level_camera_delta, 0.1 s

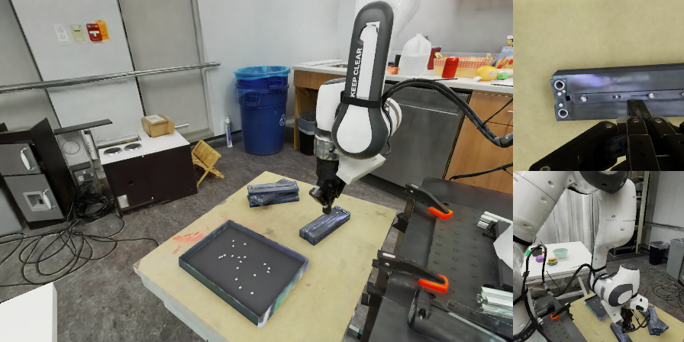R 177 449 605, 1 100 0, -80 1 -61, 3. Camera 398, -2 47 88, 100 4 0

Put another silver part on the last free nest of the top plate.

R514508507499496502497
